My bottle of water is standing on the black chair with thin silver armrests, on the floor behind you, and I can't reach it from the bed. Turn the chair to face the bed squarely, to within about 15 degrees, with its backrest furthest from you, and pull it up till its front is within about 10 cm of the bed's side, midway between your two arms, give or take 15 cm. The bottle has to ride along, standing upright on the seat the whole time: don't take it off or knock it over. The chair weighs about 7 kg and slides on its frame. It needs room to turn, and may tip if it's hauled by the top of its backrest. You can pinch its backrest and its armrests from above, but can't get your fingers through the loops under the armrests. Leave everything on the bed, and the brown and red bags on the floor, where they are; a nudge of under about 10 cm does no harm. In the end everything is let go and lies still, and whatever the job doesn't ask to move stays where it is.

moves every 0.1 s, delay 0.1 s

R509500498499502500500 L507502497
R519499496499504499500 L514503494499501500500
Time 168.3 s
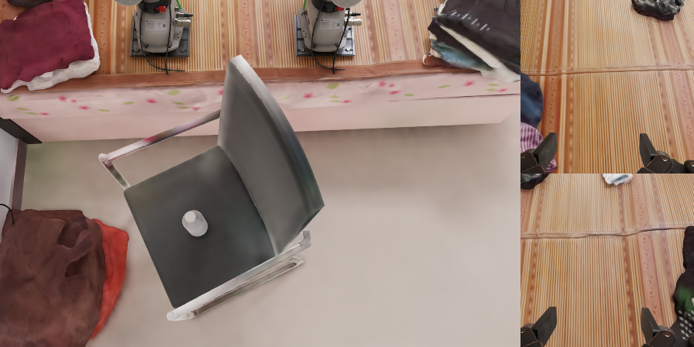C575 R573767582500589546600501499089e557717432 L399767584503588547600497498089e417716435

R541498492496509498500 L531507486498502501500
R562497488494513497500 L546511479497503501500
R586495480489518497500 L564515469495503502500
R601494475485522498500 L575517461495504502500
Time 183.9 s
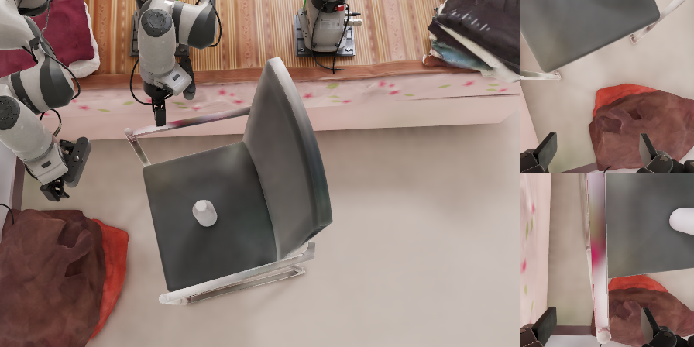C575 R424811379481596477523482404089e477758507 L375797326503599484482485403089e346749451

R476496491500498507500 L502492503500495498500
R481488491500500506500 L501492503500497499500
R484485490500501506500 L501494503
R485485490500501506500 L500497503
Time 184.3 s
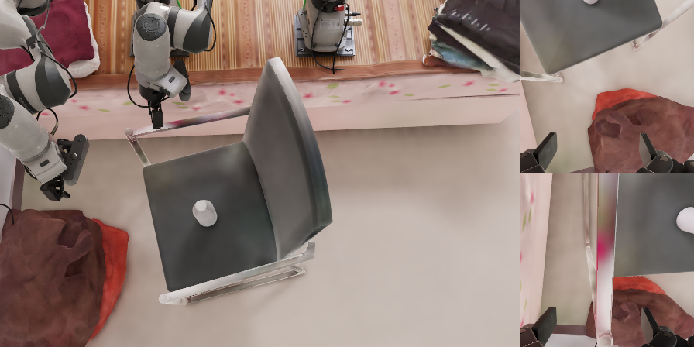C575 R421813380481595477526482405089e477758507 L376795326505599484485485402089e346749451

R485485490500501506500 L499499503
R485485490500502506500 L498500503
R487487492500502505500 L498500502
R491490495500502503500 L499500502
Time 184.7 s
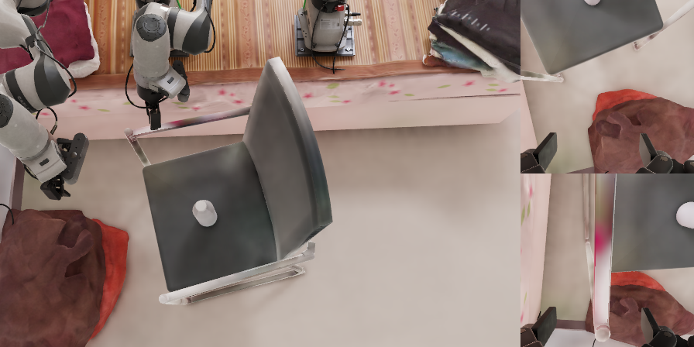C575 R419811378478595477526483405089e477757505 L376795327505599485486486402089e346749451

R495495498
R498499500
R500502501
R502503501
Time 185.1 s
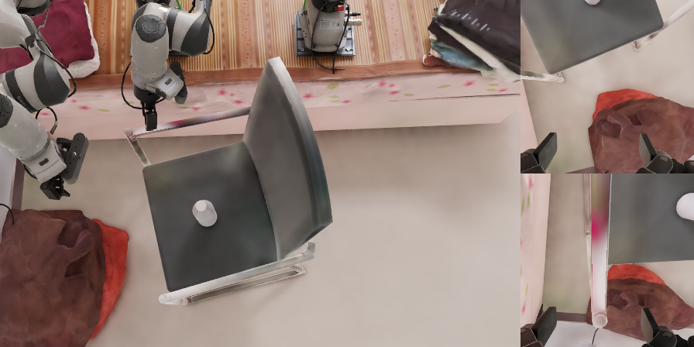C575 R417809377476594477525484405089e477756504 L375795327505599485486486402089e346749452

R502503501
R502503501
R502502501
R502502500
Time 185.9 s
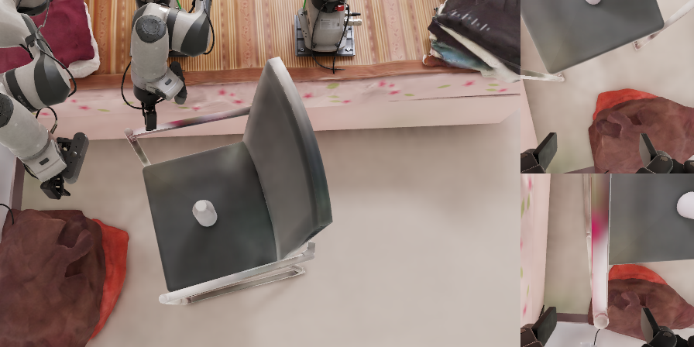C575 R417809377476594478525484405089e477756504 L376795327505599485486486402089e346749452

R502501500
hold
hold
hold
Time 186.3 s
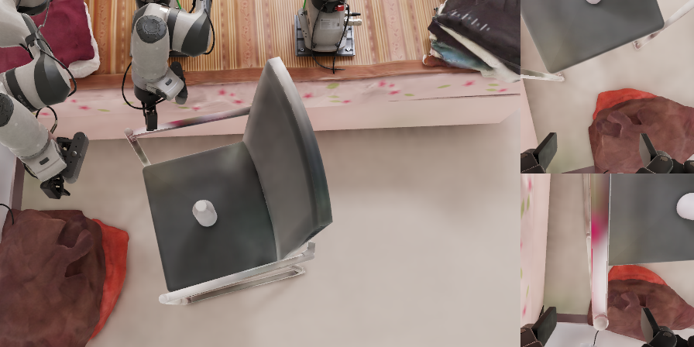C575 R417810377476594477525484405089e477756504 L375795327505599485486486402089e346748452

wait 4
R498504499
R495509498
R491520496
R486530494
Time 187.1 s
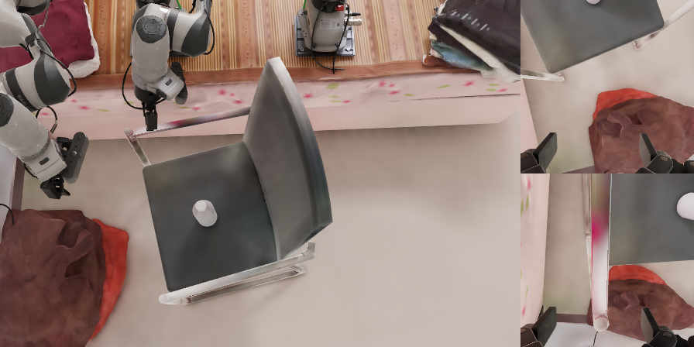C575 R417811377476594477525483405089e477758504 L375795327505599485486486402089e346748452

R484538491e498505487
R484542489e498504483
R485538488501499500487
R486531489502499501487
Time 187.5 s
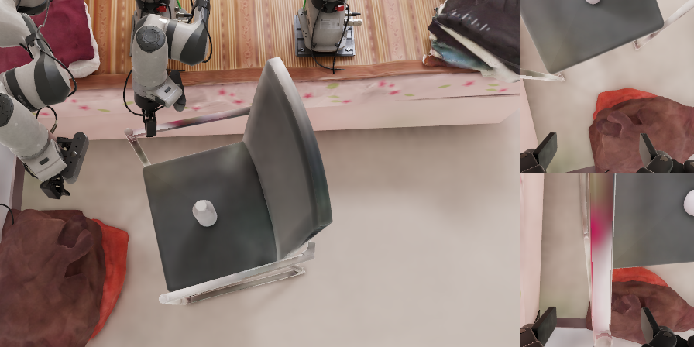C575 R414824375477594476524481405087e476760503 L375795327505599485486486402089e346748452

R487520490502499501476
R488514492501499501486
R489508494501499501460e500491487
R490505496501499501460e501488489
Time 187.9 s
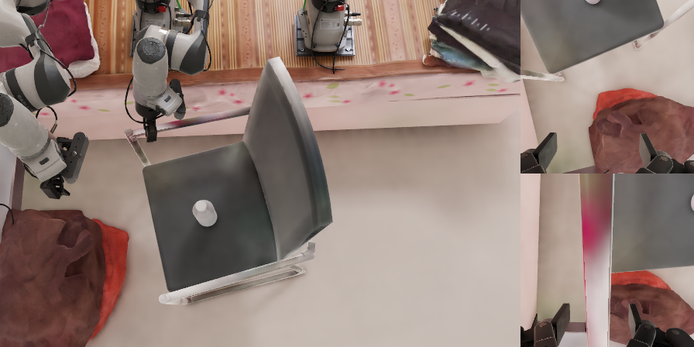C575 R413829373477594476524481405063e476762500 L375795327505599485486486402089e346748452

R491503499502499501460
R491500501503499501460
R492497502503499501460
R493496500503499501463
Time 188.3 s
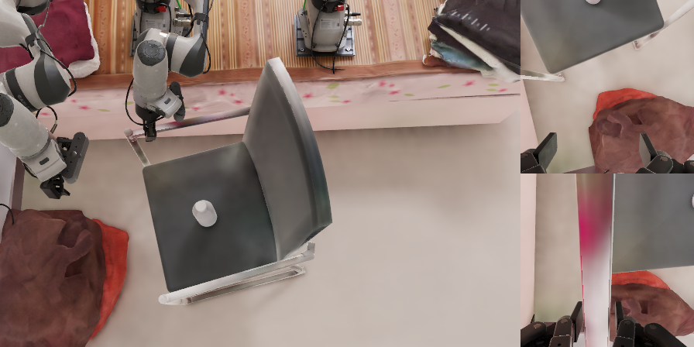C575 R413831373476594475524481405034e476762499 L376795327505599485486486402089e346748452

R493496500502499501466
R493496500502499500467
R493496500502499500468
R493496499502499501469
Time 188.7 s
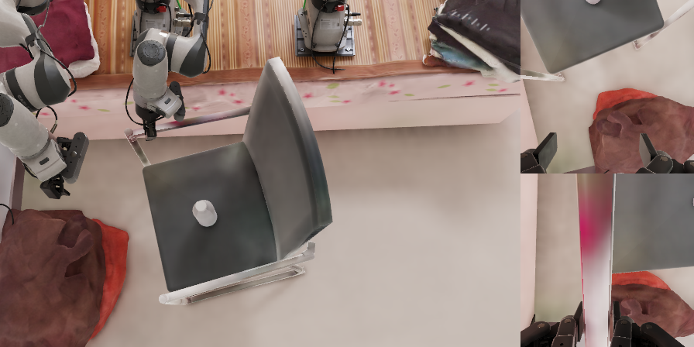C575 R413831373477594476525482405032e476761499 L376795327505599485486486402089e346748452

R492496499
R493496500
R493496500
R493496500
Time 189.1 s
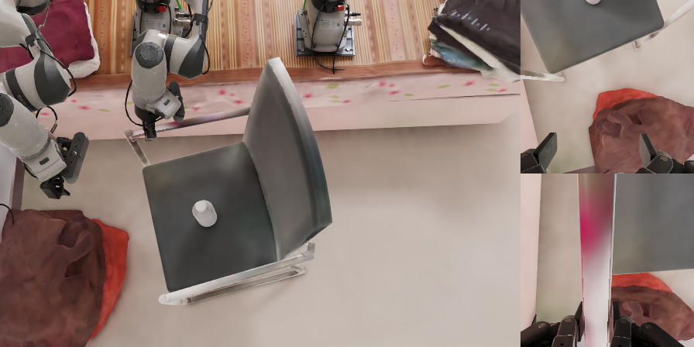C575 R413831373477595477525483405031e476759498 L376795327505599485486486402089e346748452

R493496500
R493496500
R493496500
R504492502 L502500499
R515489503499501501490 L504500498
R531482506499502501490 L509501497499501499500
R546476509499503501490 L514501496
R560476511499504501490 L521501494499502498500
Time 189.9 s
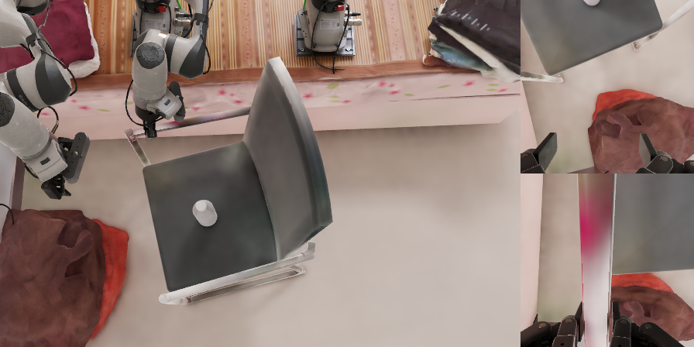C575 R414831375476595479523485404030e476757500 L378795326505599484485485402089e347748451

R572476511498505500490 L525501493
R580476509498505500490 L531502491499502497500
R585477505497505500490 L534502490498502497500
R589477500496504499490 L536503490498503496500
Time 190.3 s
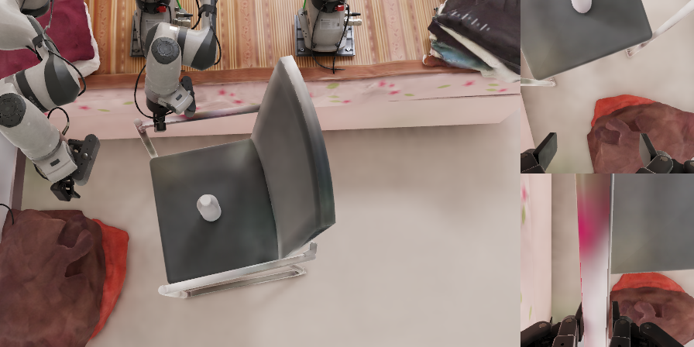C575 R422831382473595483517488402030e478752505 L386795324507598482483484403089e348749449

R592477496495504499490 L536504490498503496500
R594477493494504499490e510478521 L536504490498503496500
R596477490493504498490e510480518 L536505489498502496500
R597477489493504497490 L537505489498502496500
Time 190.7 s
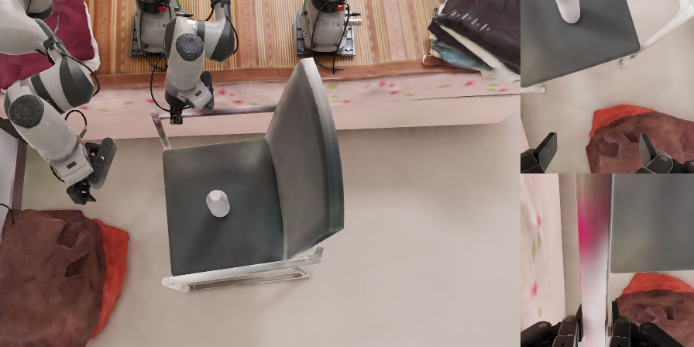C575 R435831387471595488510490401030e480746510 L397795322509597480480482404089e350749446

R596477488492504496490 L537506489498503496500
R596477488492503495490 L537506488497503496500
R595476487492503494490 L536506488497503496500
R595476487492503494490 L535506487497503497500
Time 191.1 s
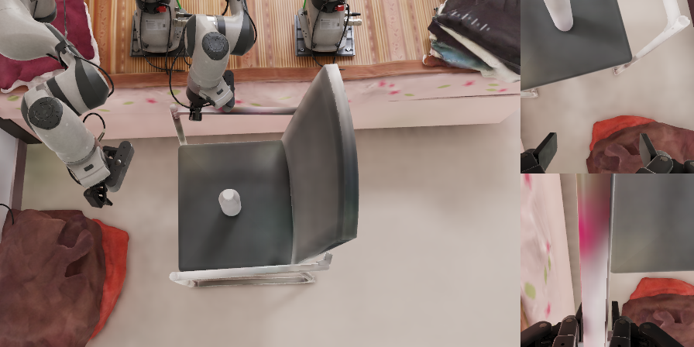C575 R450831390471595490503491400030e483741513 L408795319512597478476481405089e353749443

R594476487492503493490 L535507487497503497500
R594476486491503493490 L535507486497503497500
R593476486491503493490 L535508485497502497500
R592476486491503492490 L535508485497502497500
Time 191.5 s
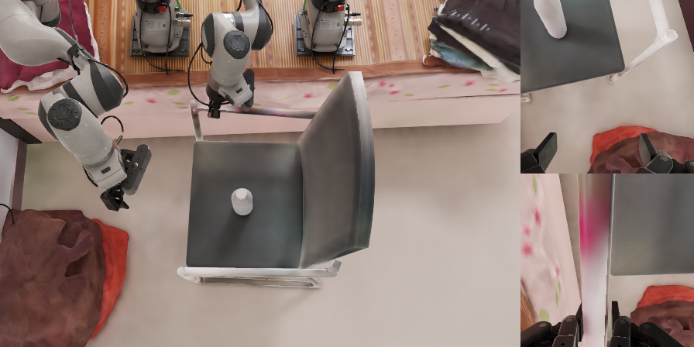C575 R465831392473596492495491401029e484738514 L419796317515596475473480406089e356749439

R592476486491503492490 L535508484496503497500
R591476485491503492490 L535508484496503497500
R591476484490503492490 L535508484496503496500
R590476484490503491490 L535508484497503496500
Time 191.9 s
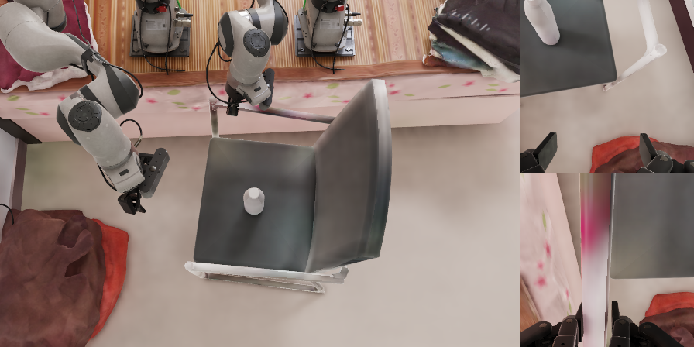C575 R480831394476597494488491401029e485736514 L431797314517595472470478407089e360750436

R590476483490502491490 L535508483497503496500e516507485
R589476482490502491490e497504497 L535508483497503497500e518506484
R589476481489502491490e496505495 L534508481497503497500
R588475480489503491490 L533507481497503498500
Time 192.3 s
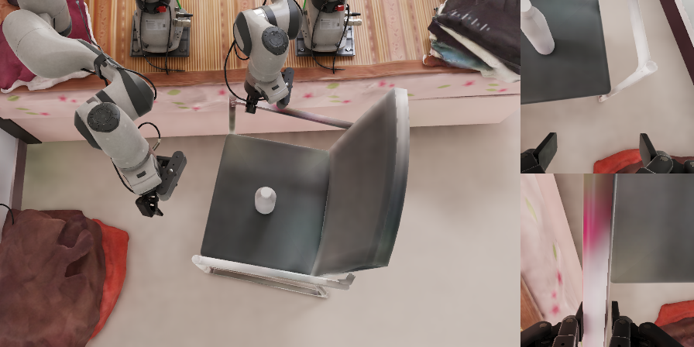C575 R496831396481598495480491402029e486734513 L444799312521593469467477408089e364751432

R589476479489503490490 L533507480497504498500
R588475477488503490490 L533507480496504498500
R588475476488502489490 L533508480496504498500
R588475475487503489490 L534509480497503498500
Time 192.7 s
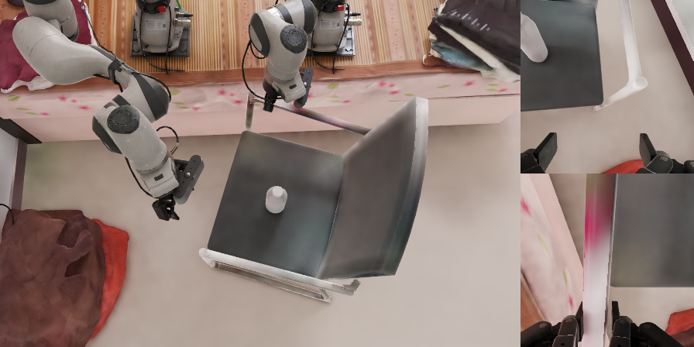C575 R509831397485599496473492404030e486733511 L453800309522592466464476410089e369752428

R587475475487503489490 L534509480497503497500
R587475474486503488490 L535509479497503497500
R587475474486503488490 L535510479497504497500
R587474474486503487490 L535511479497504497500
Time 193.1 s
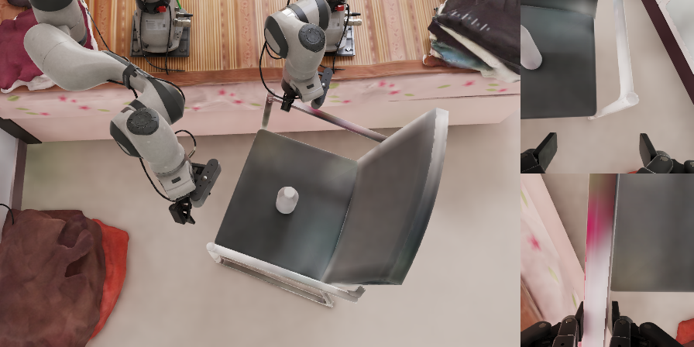C575 R524831396489599495466491406030e485733506 L464802307524590464461475412089e374753425

R587474474486503487490 L536512479497503497500
R586474474485502486490 L536512480497503497500e529508486
R585474474485502486490 L536513480497503497500e530508486
R584474474485503486490e492514478 L535512479497504497500
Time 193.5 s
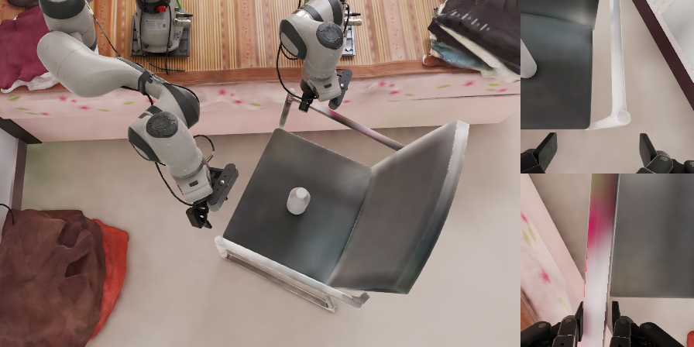C575 R537831395493600493461491408030e485732501 L475804304526588461457475413089e380755421

R500500500500500500490 L500500500500500500500
R500500500500500500490 L500500500500500500500
R490500500 L493499500
R490500500 L495500501
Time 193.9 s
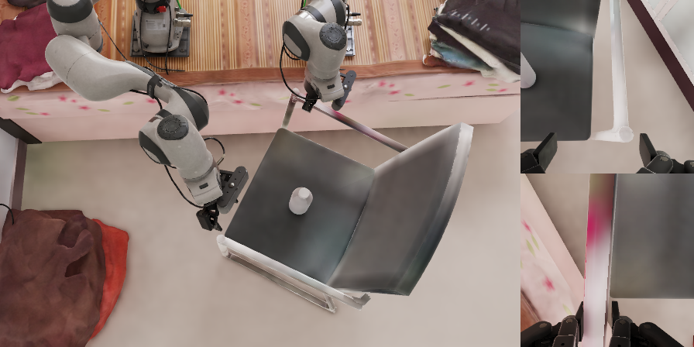C575 R538831395494600494458492410029e485731500 L478805303527588460456475414089e384755420

R491500501 L498501502
R491500501 L499501502
R491500501 L499501502
R491500501 L499501502
R491500501 L499505497
R491500501 L498509491
R491500501 L498518481
R491500501 L498527470501499500500
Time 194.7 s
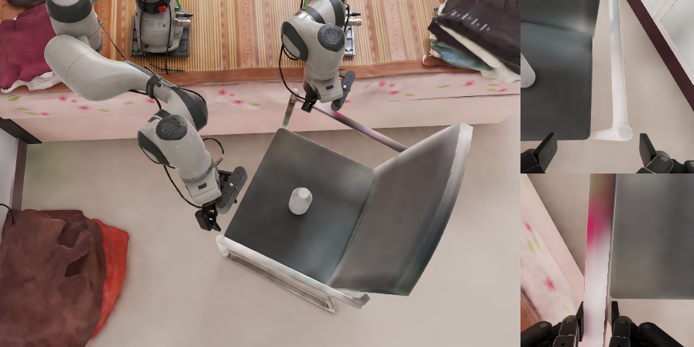C575 R538831395495600494458493410029e485731500 L478806302527588461456475414089e384756420

R491500501 L502535463
R491500501 L508541460501498499500
R491500501 L514545462
R491500501 L516546464501498499500e550523486
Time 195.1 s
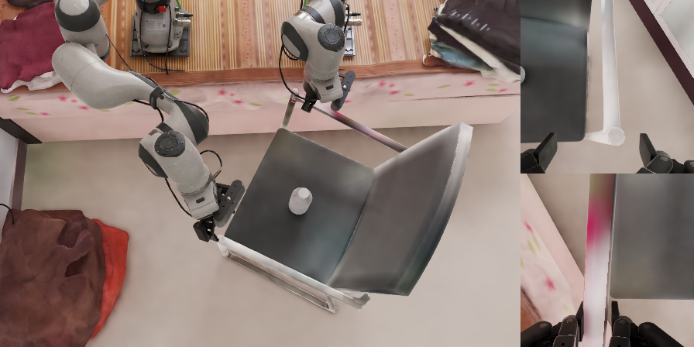C575 R538831395495600494458493410029e485731500 L478815295528588462455477414089e390761417

R491500501 L516543469e548519489
R491500501499498502490 L514538473
R491500501499498502490 L511526478500499500487
R491500501499498502490 L508519482500498500487
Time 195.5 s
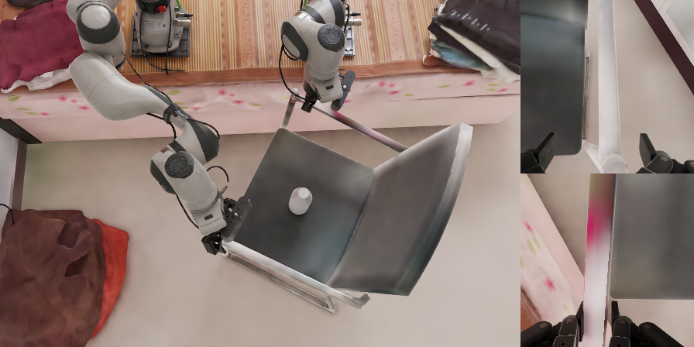C575 R538831395495600494458493410029e485731500 L482827289528589464455479413082e399766415

R491500501499498502490 L505512485500498500475
R491500501499498502490 L503509488499498500485
R491500501499498502490 L503507490499499500460e515498499
R491500501499498502490 L503507492499498500460e514497499
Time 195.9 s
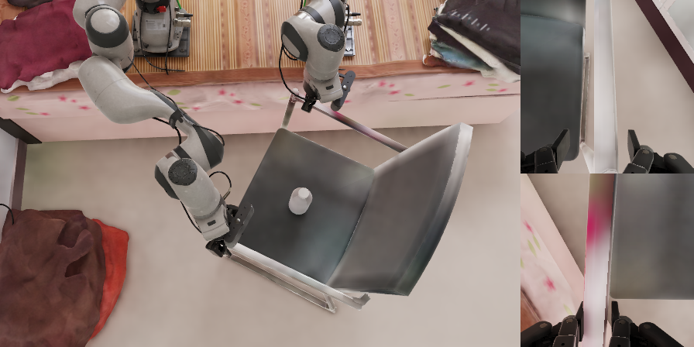C575 R538831395495600494458493410029e485731500 L483829288529589464455480413059e403767414

R491500501499498502490 L501506492499498501460
R491500501499498502490 L500502492499499502460
R491500501499498502490 L502503496500499502460
R491500501499498502490 L503503496500499502460
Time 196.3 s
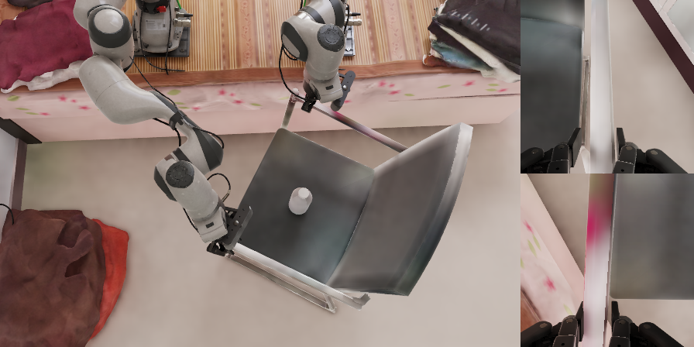C575 R538831395495600494458493410029e485731500 L482829286530588464455480413041e403767414

R491500501499498502490 L503504497499499503460
R491500501499498502490 L503504497499498503460
R491500501499498502490 L503504497499498503460
R491500501499498502490 L503504497
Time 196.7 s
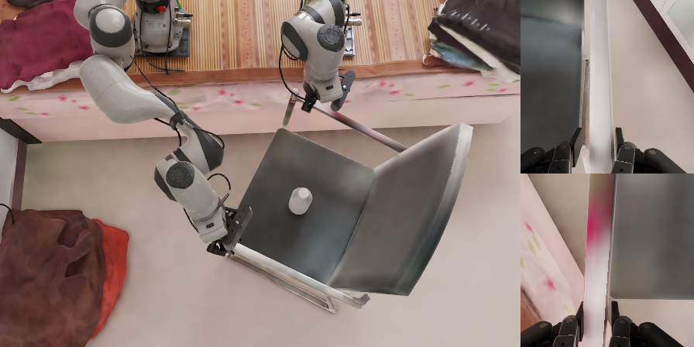C575 R538831395495600494458493410029e485731500 L482829286530588464455480413040e404766414

R491500501499498502490 L503504497
R491500501499498502490 L503504497
R491500501499498502490 L503504497
R491500501499498502490 L503504497
R491500501499498502490 L503504497
R491500501499498502490 L503504497
R491500501499498502490 L503504497
R491499497499499502490 L488495500500500501490
R491497494 L474486502
R490496490499501503490 L458480505500502501490
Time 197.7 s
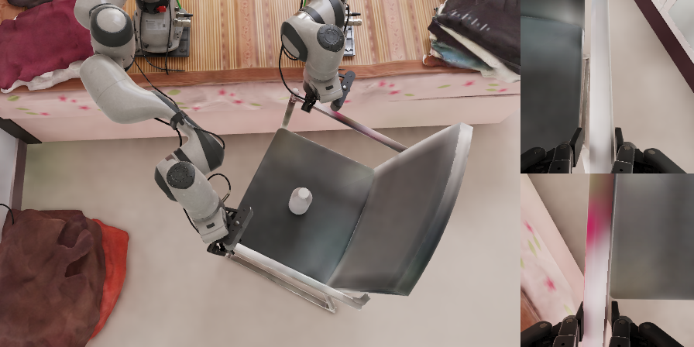C575 R538831395496600495458493410029e486730500 L482829286530589464455480413039e403766414

R489495486498502503490 L443474508500503501490
R489495485498504503490 L433474513500506502490
R488495486498505503490 L427475517500508503490
R489495487498507503490 L427476522499510504490
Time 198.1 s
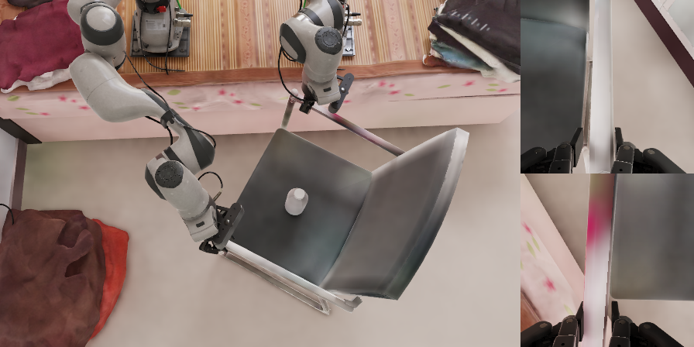C575 R537831394496600496453494412029e486730499 L474828289532588465453483414038e396765415

R500500500500500500490 L500500500500500500490
R500500500500500500490 L500500500500500500490
R503500502 L510500497
R502500502 L510500496
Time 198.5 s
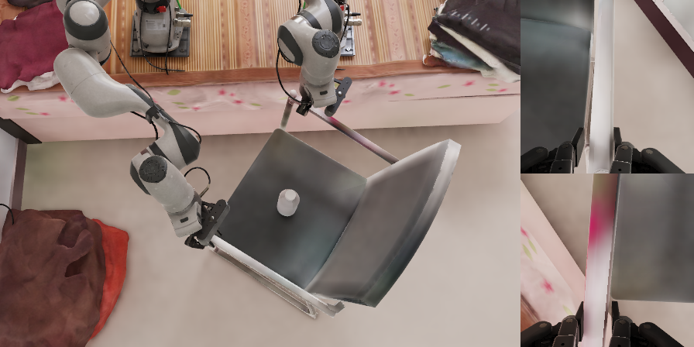C575 R536831393496600496450495413029e486729498 L468828291531589466450484415035e389763417

R502500502 L510500497
R502500502 L510500497
R502500502 L497494498
R502500502500499500490 L484487500499500500490
R501500502500501500490 L470482506499502500490
R501500502500502500490 L456477511499503500490
R501501501500505500490 L447477519499506500490
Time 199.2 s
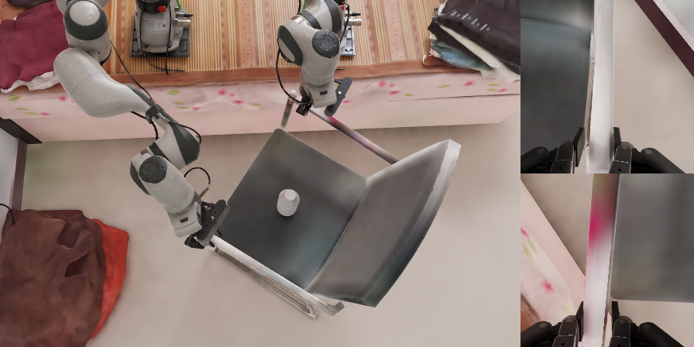C575 R535831393496600496450495413029e486729498 L468828291532588466450485415035e386763418

R502502501500507500490 L440477525499508501490
R503502501499509500490 L438478531499510503490
R500500500500500500490 L500500500500500500490
R500500500 L500500500500500500490
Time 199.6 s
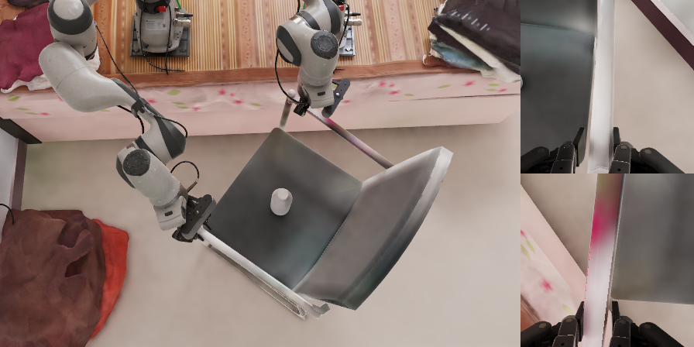C575 R534831393495600497448495415030e486729498 L459828296534588466445489417033e379762421

R505496502 L508500495
R504496502 L508500495
R504496502 L507500495
R504496502 L507500495
R504496502500507500490 L492494503499500500490
R503496502500515500490 L476488511499501500490
R503496502500519500490 L464485520500503500490
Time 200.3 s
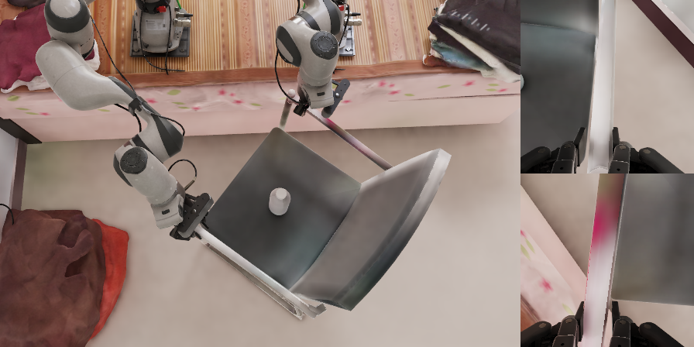C575 R534831393495600497445495416030e487728498 L459827296534588466445489417032e376761423

R503496502500520500490 L451482529500506500490
R503496502500519500490 L443483537500509501490
R503497502500518500490 L440484542500511503490
R504497501500518499490 L440485546499512505490
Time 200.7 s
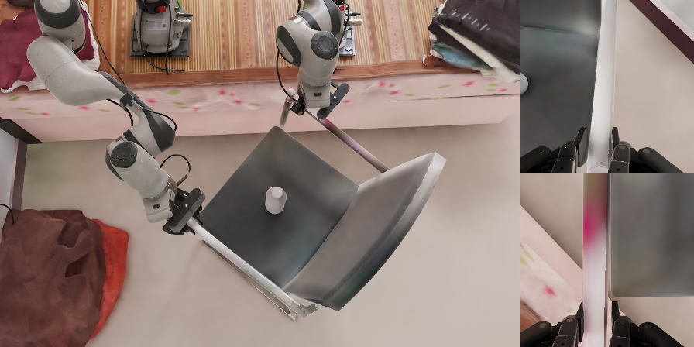C575 R533830393494600498432494427029e487727498 L450827303535587465439493421031e367759428

R505498501500517499490 L442486548499513506490
R505499500500516499490 L445487550499513507490
R506500500500516499490 L447487551499513508490
R506501499500516499490 L449488553499513508490
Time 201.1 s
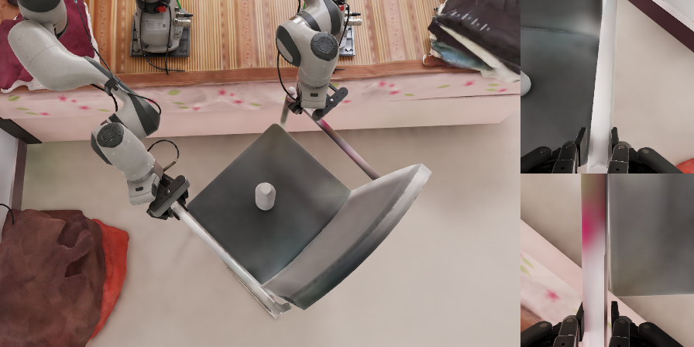C575 R533830393493600499425494435029e488726497 L441827312532587463432494427030e358755436

R506501499500516499490 L451489555500514509490
R500500500500500500490 L500500500500500500490
R500500500 L500500500500500500490
R504496501 L507500493
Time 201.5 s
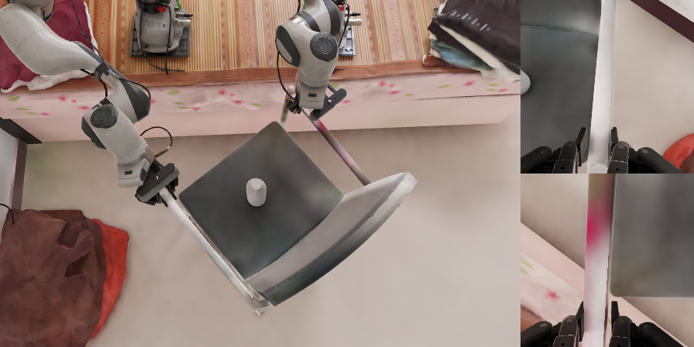C575 R532830393493600499424494435029e488726497 L435827319528588462427494432029e352751443

R504496501 L506500493
R504496501 L506500493
R503496501500508500490 L492496505499500500490
R503496500500514500490 L478492517499502500490
R501496500500519500490 L464490534499506500490
R500496499500521500490 L450489551500510501490
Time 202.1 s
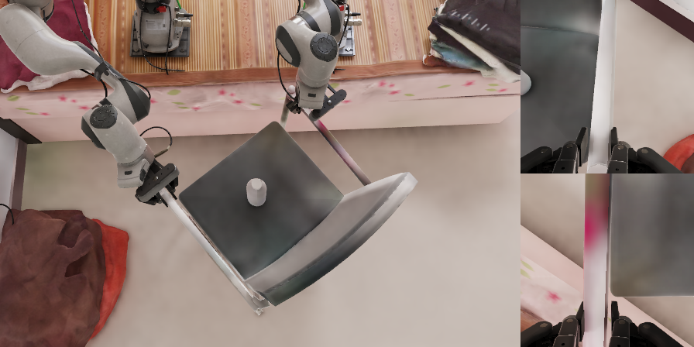C575 R532830393493600500420494440029e488725497 L434827320529587461426495433029e350751445

R499497498500522500490 L441490567501515503490
R499498496500523500490 L438491578502517506490
R499499494499523500490 L440492583503519508490
R499500494499523499490 L444493585503519510490
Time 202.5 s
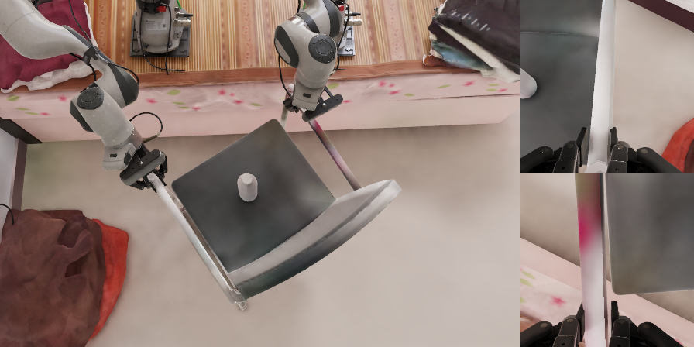C575 R530830394492600502411494455028e489724497 L423827334527587460417500444028e343747458

R500501493499523499490 L450494586505519511490
R500500500500500500490 L500500500500500500490
R500500500500500500490 L500500500500500500490
R502500501 L508500487
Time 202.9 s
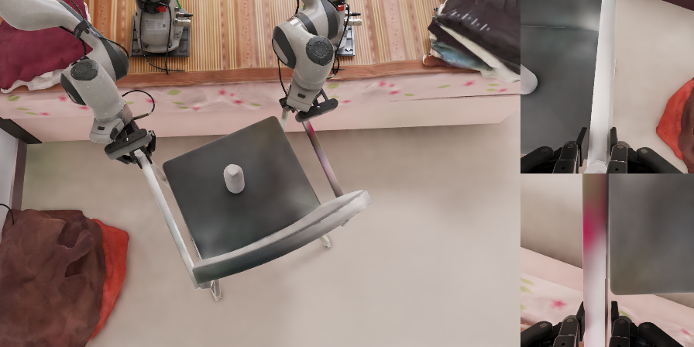C575 R528830393492600502409493460028e489724497 L415827347522589460411501454028e340741471

R502500501 L507500488
R502500501 L509500483
R502500501 L509500483
R502500501500499500540 L509500483
